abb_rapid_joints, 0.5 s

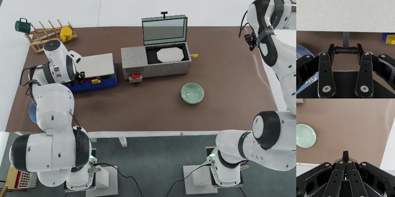R joints -8 -23 -2 -112 -1 89 -13, 418 -476 376, 0 -1 -100, 9 -100 1, 0. L joints 28 -36 -31 -153 -20 123 6, 378 414 139, 4 2 -100, 17 -98 -1, 43. Camera -230 27 1163, 44 -1 -90, -2 -100 0
T_ROB_R: MoveAbsJ [-8.1,-23.0,-1.8,-112.2,-1.4,89.2,-13.2], vmax, fine, tool0;
T_ROB_R: g_MoveTo 0.0;
T_ROB_L: MoveAbsJ [27.9,-36.2,-31.0,-152.8,-20.4,122.8,5.9], vmax, fine, tool0;
T_ROB_L: g_MoveTo 43.1;

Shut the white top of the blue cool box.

T_ROB_L: MoveAbsJ [27.4,-33.8,-31.6,-154.7,-20.8,125.4,6.9], vmax, fine, tool0;
T_ROB_L: g_MoveTo 2.4;
